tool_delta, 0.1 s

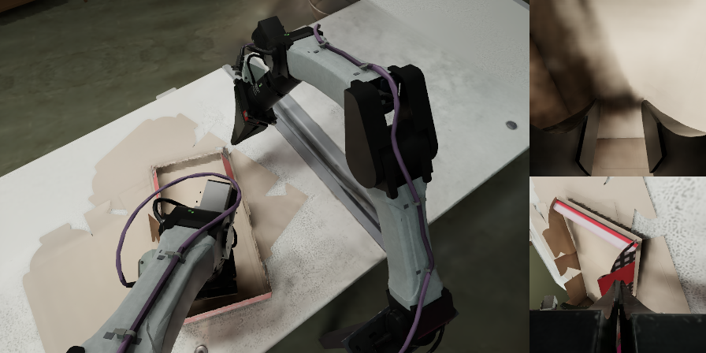R -62 607 408, -67 74 -13, 70 67 23, 0. L -80 665 131, -18 98 -4, -18 1 98, 43. Camera 685, 0 89 46, 100 0 0

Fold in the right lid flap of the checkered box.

R498536522499491504500 L501495505504500500500
